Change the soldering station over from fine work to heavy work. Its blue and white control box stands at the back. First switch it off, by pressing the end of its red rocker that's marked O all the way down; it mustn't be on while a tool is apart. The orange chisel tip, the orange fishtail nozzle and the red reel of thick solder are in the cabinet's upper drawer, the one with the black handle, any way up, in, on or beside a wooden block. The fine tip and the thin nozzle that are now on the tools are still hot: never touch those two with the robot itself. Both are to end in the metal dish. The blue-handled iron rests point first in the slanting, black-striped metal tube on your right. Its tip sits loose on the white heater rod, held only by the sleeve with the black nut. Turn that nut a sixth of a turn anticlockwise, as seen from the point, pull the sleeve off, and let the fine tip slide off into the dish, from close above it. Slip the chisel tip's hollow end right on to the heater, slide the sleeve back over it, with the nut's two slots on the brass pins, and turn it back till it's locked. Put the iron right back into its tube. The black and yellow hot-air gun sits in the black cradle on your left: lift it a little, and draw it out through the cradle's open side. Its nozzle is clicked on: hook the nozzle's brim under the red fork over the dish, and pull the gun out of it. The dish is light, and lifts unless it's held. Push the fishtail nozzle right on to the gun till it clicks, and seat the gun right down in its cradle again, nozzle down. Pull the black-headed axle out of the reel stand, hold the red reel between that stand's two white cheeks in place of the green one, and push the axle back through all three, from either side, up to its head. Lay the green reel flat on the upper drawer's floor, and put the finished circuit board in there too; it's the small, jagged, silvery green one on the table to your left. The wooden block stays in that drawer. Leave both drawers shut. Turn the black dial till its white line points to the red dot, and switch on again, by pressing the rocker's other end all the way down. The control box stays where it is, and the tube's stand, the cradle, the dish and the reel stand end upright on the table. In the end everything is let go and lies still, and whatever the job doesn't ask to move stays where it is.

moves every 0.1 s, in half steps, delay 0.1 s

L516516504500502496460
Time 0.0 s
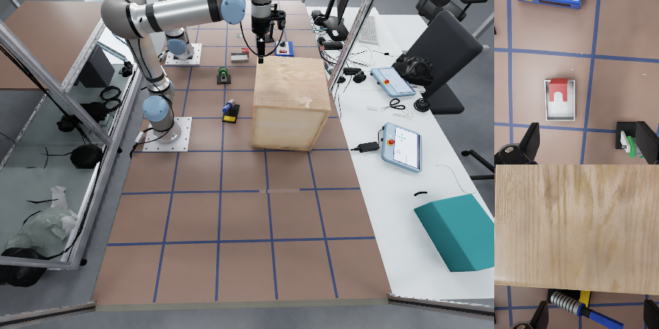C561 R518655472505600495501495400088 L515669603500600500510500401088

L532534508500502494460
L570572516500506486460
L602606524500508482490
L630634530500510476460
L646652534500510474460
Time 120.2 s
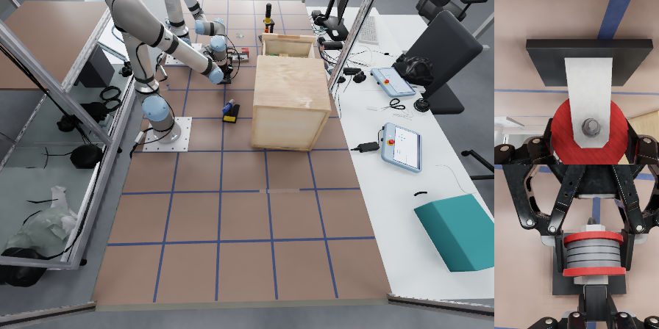C561 R466739545500593536599496510020 L465738553509556418599500511060

hold
R500500502500500500520 L500500500500500500520
R500500502500500500520 L500500500500500500520
R500500502500500500520 L500500500500500500520
R500500502500500500520 L500500500500500500520
R500486498500500500515 L500486500500500500516
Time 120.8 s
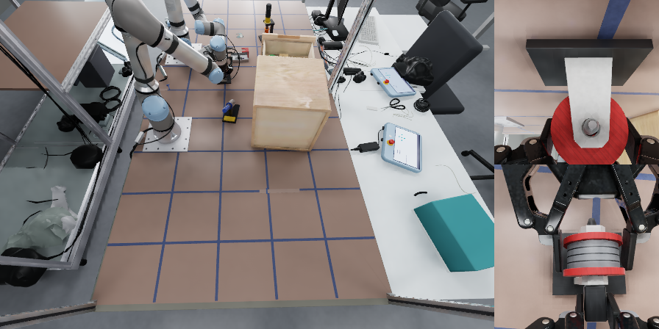C561 R466738545500593536599496510032 L465738553509556418599500511072

R500472492 L500474500
R502444480 L500446500
R504418472500500498500 L500422500
R532412502492510478460 L504406518504502496500
R560412534484520460460 L506396536508506492500
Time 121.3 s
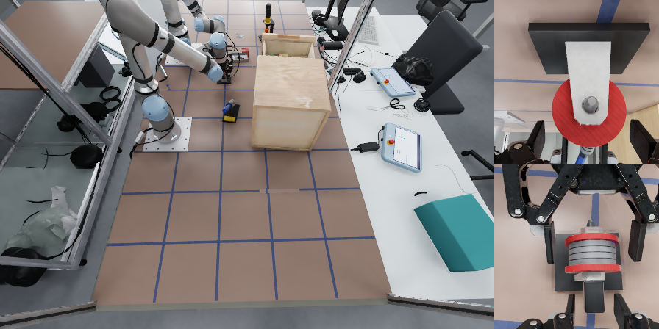C561 R466733544500593536599496510040 L465733553509556418599500511080

R590418570474530440460 L516426590520514482491
R610422598470536426490 L524456636530522474491
R624426608468540418473 L532486676540530468491
R632428612468542412488 L536504700544536464490
R640428602470542410500 L536516714548542464500
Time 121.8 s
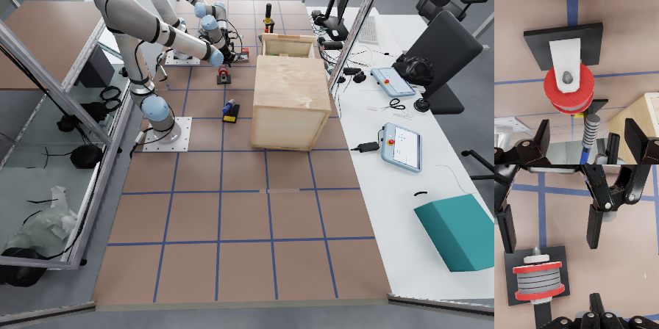C561 R480721553532592521594467498000 L468724567509564424599489503072

R644428590470542410500 L538520720548544466500
R652426570470542408500 L538522724548546468500
R658426554470542408500 L538524726548548470500
R666428534470542408500 L538524728548550472500
R670428520470542408500 L540526728548552472500
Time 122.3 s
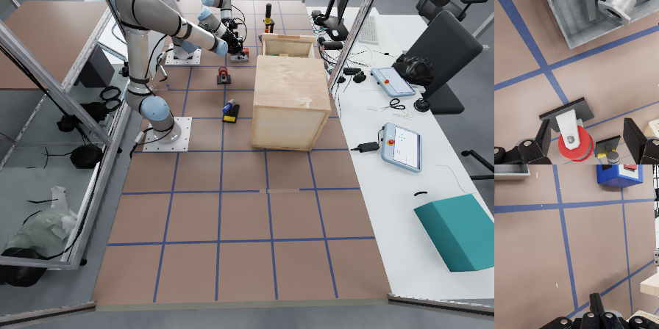C561 R503711566573568496567427489000 L474726599507580440593474476070

R662434508472538414500 L540526728548552474500
R652440500474536418500 L540526728548554476500
R618454496478528436500 L540524728548554480500
R592468490484524450500 L540524728548556484500
R556482488488516468500 L542524728548556486500
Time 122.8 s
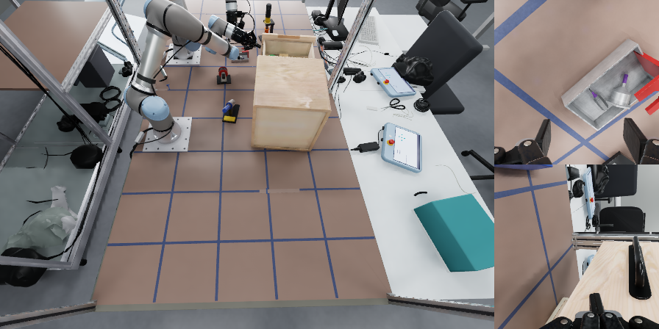C561 R527700569592528474527404492000 L480730633505592460578472445070

R534492490494510482500 L542524728548558488500
R518498492496506490500 L542524728546558492500
R510500496 L542524728546560494500
R506502496 L540526722544558498500
R504502498 L538530716544558500500
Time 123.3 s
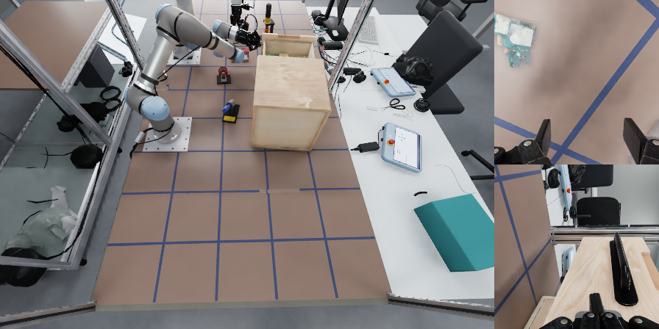C561 R532698568593517468516402494000 L487734667502598483556485418070

R502502498 L528540666534544500500
L520552618524530500500
L512544572514518500500
L506532540508510500500
L502518520
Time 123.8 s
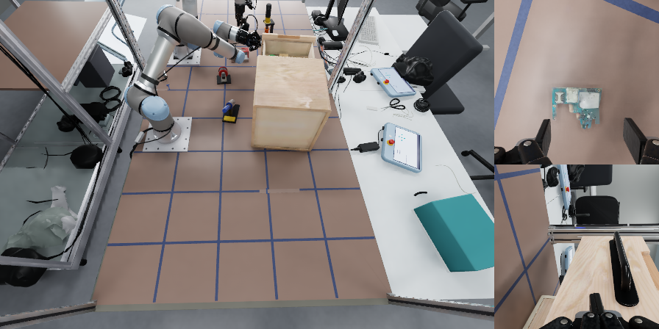C561 R533699568593517467516401495000 L491740690500600499537499407070

L500510510
L498504506
L498502504
hold
hold
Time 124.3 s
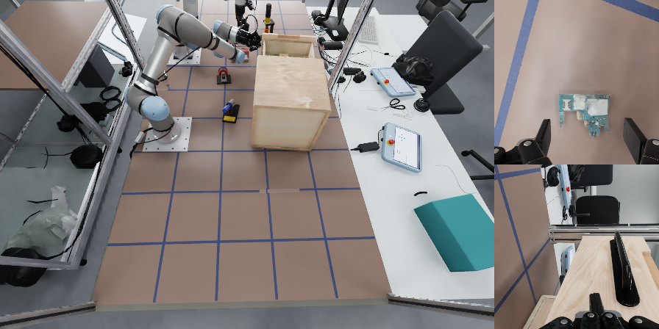C561 R533699568593517467516401495000 L491742692500600500535500406070

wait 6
L500510498
L500522500
L500542500
L500560500
L500562500
L500560500
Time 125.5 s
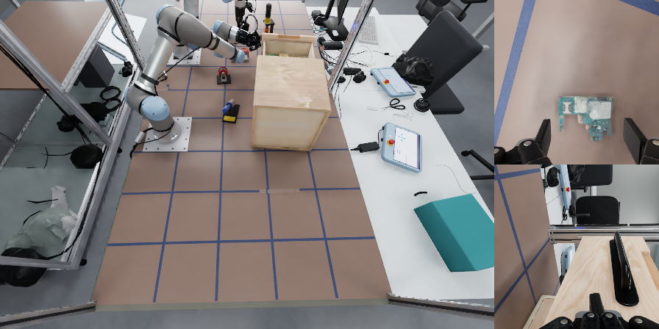C561 R533699568593517467516401495000 L491746692500600500536500407070

L500550500
L500540500
L500528500
L500518500
L500510500
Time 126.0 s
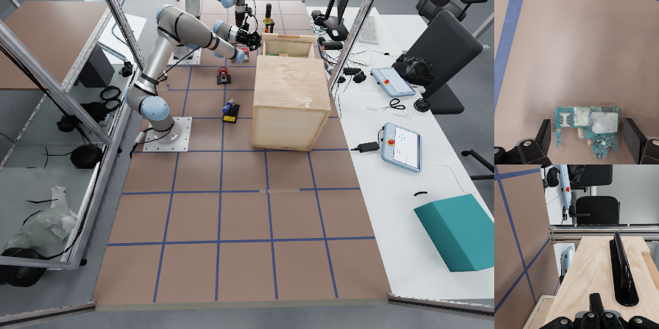C561 R533699568593517468516401495000 L491753692500600500536500407070

L500506500
hold
hold
hold
hold
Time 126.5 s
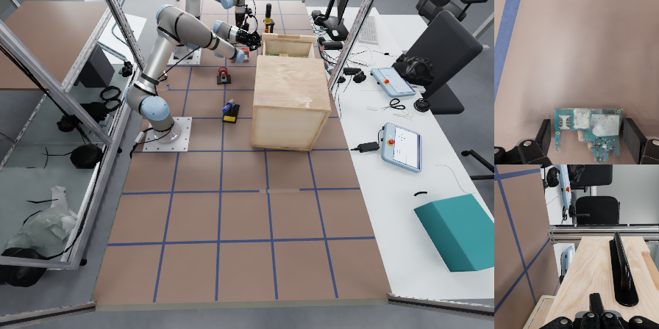C561 R533699568593517468516401495000 L491754692500600500536500407070

hold
hold
L500498500
L500496500
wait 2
L502496502500500500460
L502498502500500500460
L502498502500500500460
hold
L500496500500500500460
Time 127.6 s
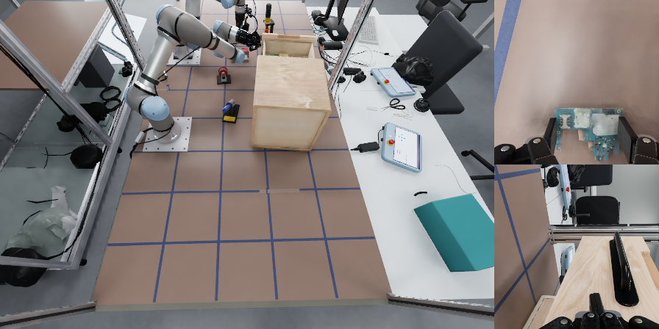C561 R533699568593517467516401495000 L491753692500600500535500406060

L500494500500500500460
L500478500500500500460
L500462500
L500456500
L500454500
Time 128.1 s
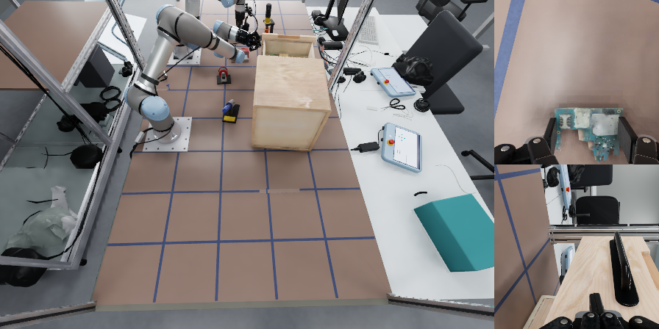C561 R533699568593517467516401495000 L491751692500600500535500406060

L500466500
L500478500
L498488498
L498494498
hold
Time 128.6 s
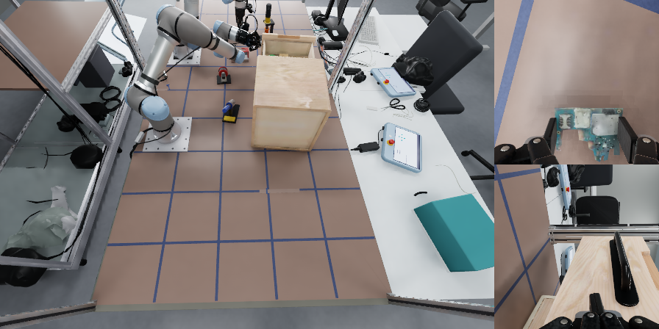C561 R533699568593517467516401495000 L491746692500600500535500406060

hold
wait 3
L510492484
L522482468498504500490
L546456430498510498490
L568432398498516498490
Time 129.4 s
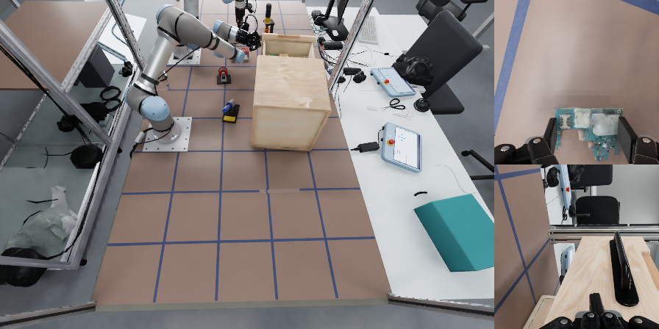C561 R533699568593517467516401495000 L492745690500600500535500406060

L586412370498522496490
L598400352498524496490
L604394342498526496490
L606392338498526496490
L606390336498526496490
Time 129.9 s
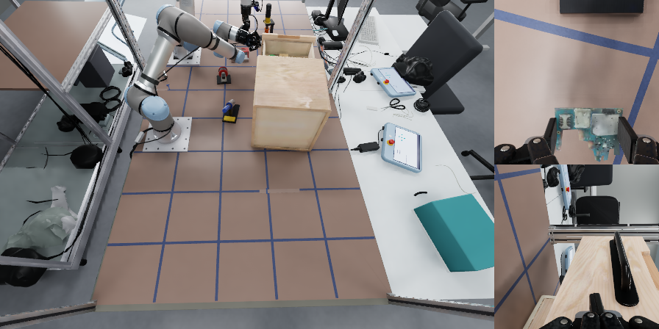C561 R533699568593517467516401495000 L504733672502600498525498403060

L606390334498526494490
L606390332500526494490
L606388332500526494490
L606388332500526494490
L606388332498526494490
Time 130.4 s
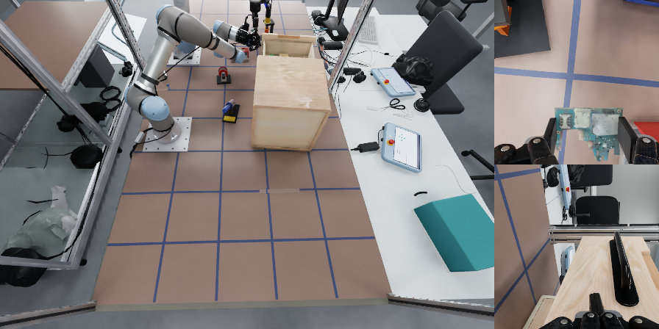C561 R533699568593517467516401495000 L520717647504600498512497401060

L606390332498526496490
L606392332498526496490
L606392332500528496490
L606392330500528496490
L606392330500528494490
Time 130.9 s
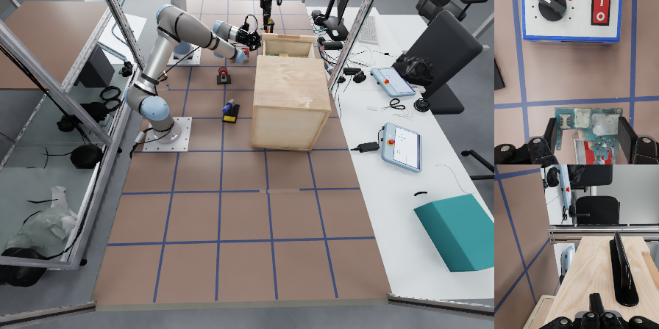C561 R533699568593517467516401495000 L536700623506600496498496400060

L606392330500526494490
L606392330500526494490
L606392332500526494490
L606392332500526494490
L606392332500526496490
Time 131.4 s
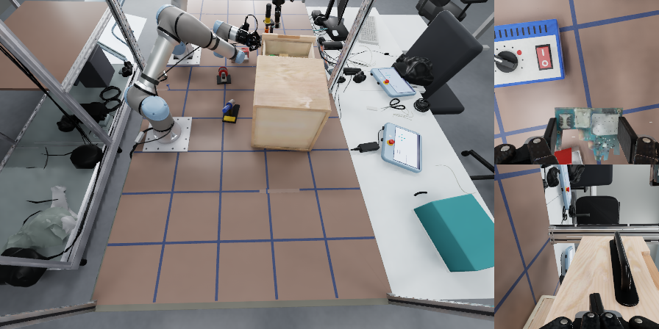C561 R533699568593517467516401495000 L553684598509600495484497401060

L604394330500526496490
L602394330500526496490
L594412326500526494490
L584428324500526494490
L566462318500526494490
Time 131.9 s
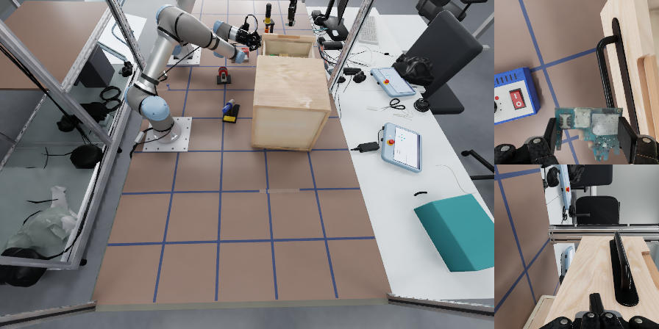C561 R533699568593517467516401495000 L569668573511599494470497405060

L550490314500528494490
L530524306500528494490
L516552302502528494490
L508574322502524494490
L504588342502520496490
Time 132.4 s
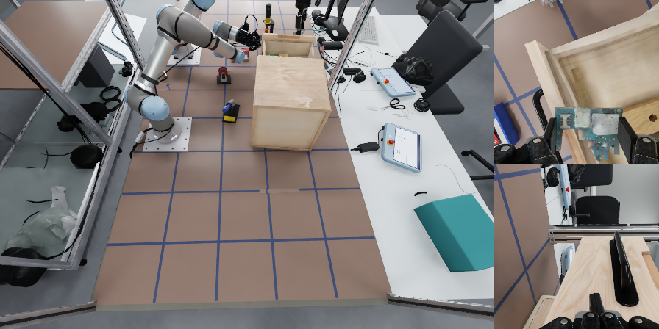C561 R533699568593517467516401495000 L576668545513599492457499410060

L508602386500514496490
L510612424500508498490
L512622454
L514628472
L514614482
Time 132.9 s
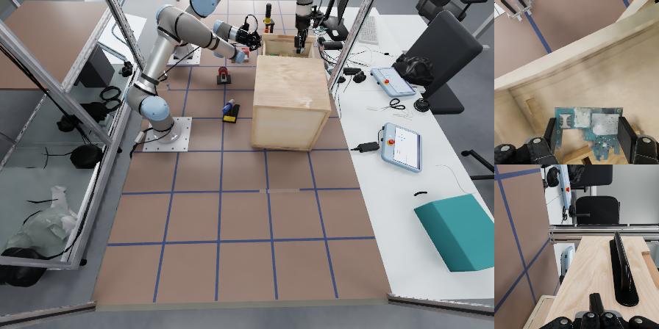C561 R533699568593517467516401495000 L578682529514599492451500413060

L512602486
L510578490
L506560492
L504540496
L502526496
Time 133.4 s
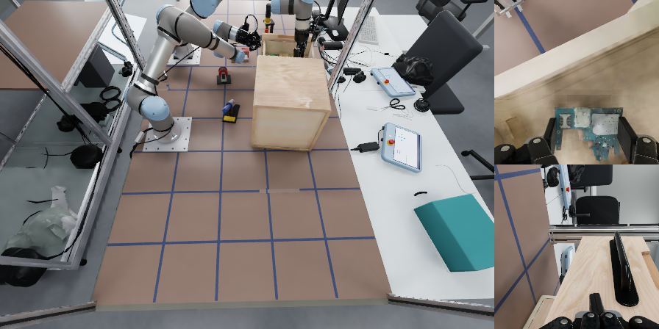C561 R533699568593517467516401495000 L579696527514599492451500413060

L500516498
L500510498
L500506498
L500504498
hold
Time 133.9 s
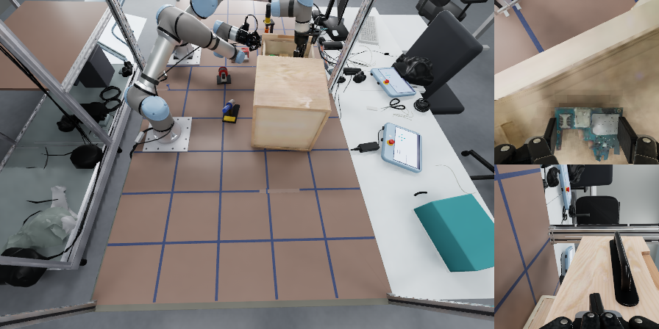C561 R533699568593517467516401495000 L580698527514599492451500413060

hold
hold
hold
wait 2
L500498500500500500514
L500500500500500500512
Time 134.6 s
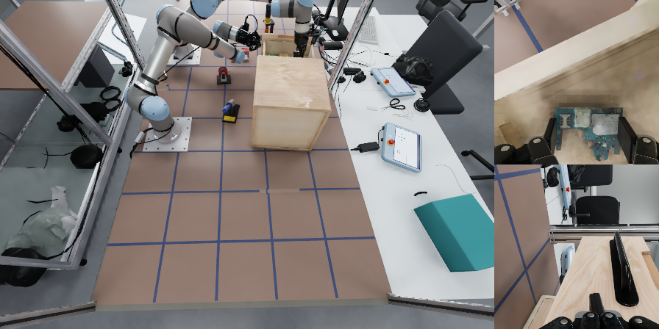C561 R533699568593517467516401495000 L580699526514599492451500413060

L498492502500500500512
L498484502500500500512
L492450504500500500509
L488416508
L482376510
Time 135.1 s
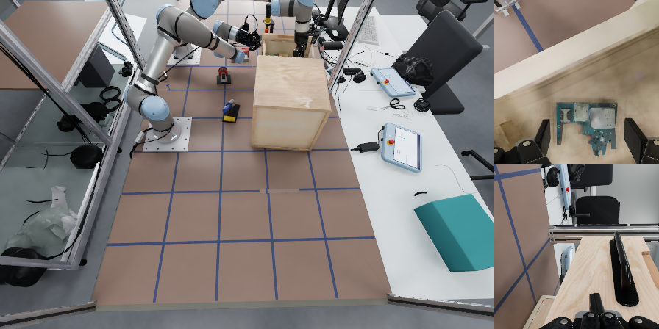C561 R533699568593517467516401495000 L579697527514599492451500413071

L478346514
R500500494 L478336538500492500500
R500500490 L476334562498484502500
R498500478 L480362610498466506460
R498498466 L482388654496450508460
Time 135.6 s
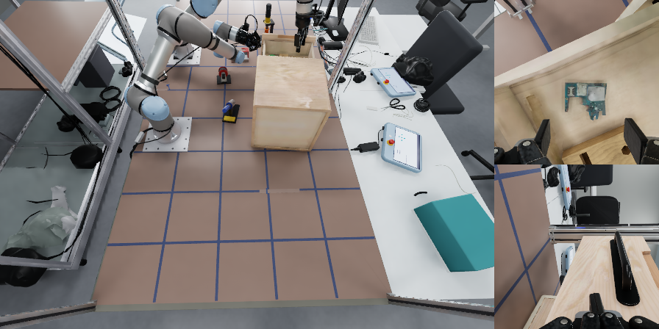C561 R532699567593517468516401495000 L576676530513599492453499412071

R498496460 L484424684496438510460
R498496458 L486452702494430510490
R496496444 L486492706494426512475
R496496432 L488522704496424512490
R494496410 L488560696496422510500
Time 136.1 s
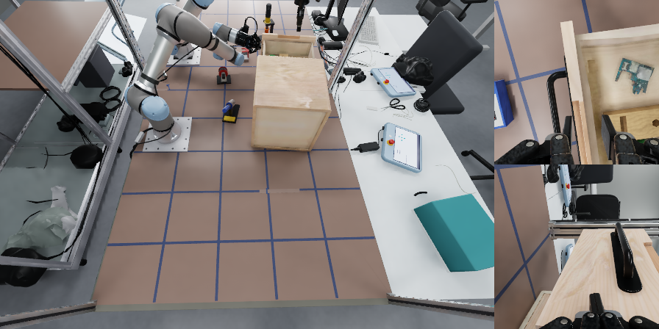C561 R532699562593517468516401495000 L574666557510599494483496402031

R492496392 L488590690496422510500
R492496380 L488614686498422510500
R490496372 L488628684498422510500
R490496368 L488638682500422510500
R490496364 L488642680500422510500
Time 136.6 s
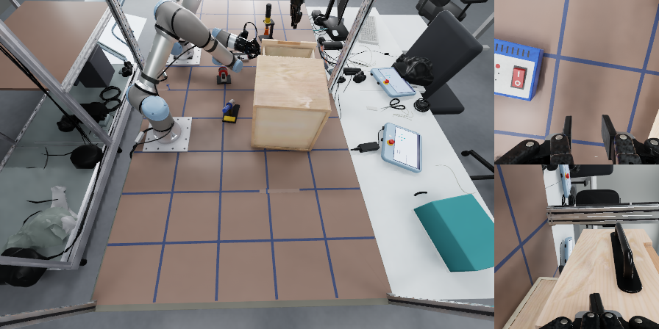C561 R531699546593517468516401495000 L573679585507600496523494403031

R490496364 L488644680500422508500
R490496364 L488644680500422508500
R490496364 L490644680502422508500
R490496366 L490644680502422508500
R490496376 L490646670502426508500
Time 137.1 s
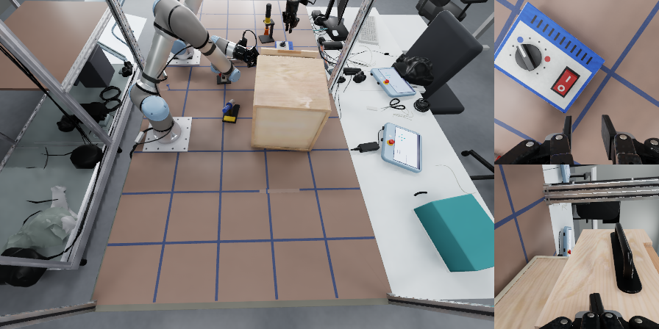C561 R529699526593517468516401495000 L572701612503600498560496420031

R490496388 L490648660502428508500
R492496410 L492638622502446506500
R494496430 L492630586502462504500
R496498454 L494606550502478502500
R498498470 L496584528500488500500
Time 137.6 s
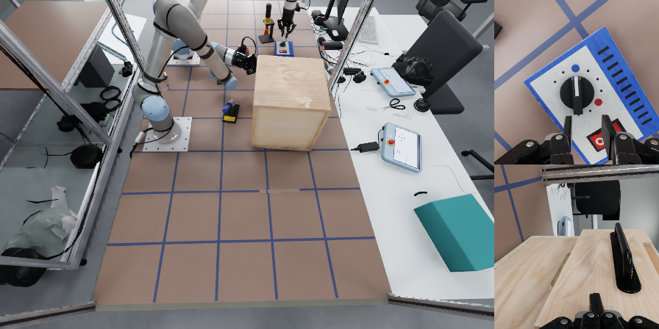C561 R528699511593517468516401495000 L571722633500600500582500443031

R500498484 L498556514
R500498490 L498534508
R500498494 L498518504
R500498496 L498510502
L498506502
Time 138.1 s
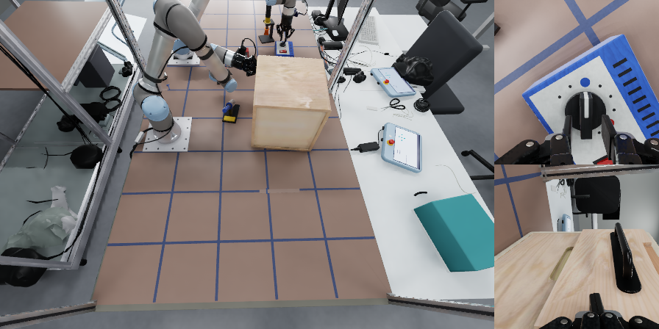C561 R528699508593517468516401495000 L571730635500600500584500446031

L498504502
hold
hold
hold
hold
